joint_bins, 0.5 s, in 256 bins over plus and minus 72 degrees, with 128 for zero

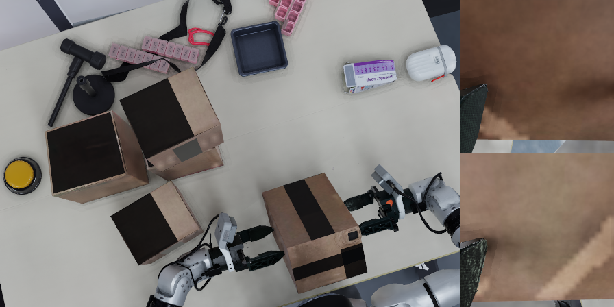R joints -33 -96 55 -5 103 23 80, 186 -141 185, 3 100 -1, 58 -3 -81, 82. L joints -30 64 -27 -20 -104 45 -35, 193 16 181, -4 -100 -3, -59 0 81, 82. Camera 200 105 1547, 14 -5 -99, -33 -94 0

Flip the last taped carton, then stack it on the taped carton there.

138 140 117 129 125 152 119 255 135 126 128 138 125 145 125 255
